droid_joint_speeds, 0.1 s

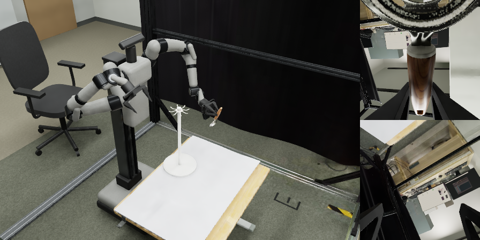R joints 50 68 127 -141 25 -39 -84, 278 -267 558, 76 0 -65, 36 84 42, 89. L joints -58 67 -107 -97 -125 49 -29, 438 234 296, 95 -25 -16, 27 96 11, 24. Camera 1169 -1289 1393, -45 69 -56, 83 55 0

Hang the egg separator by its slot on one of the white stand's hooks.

[0.00, 0.00, 0.00, 0.00, 0.00, 0.00, 0.00, 0.01, -0.12, 0.17, -0.26, -0.15, -0.14, 0.54, -0.14, 1.00]
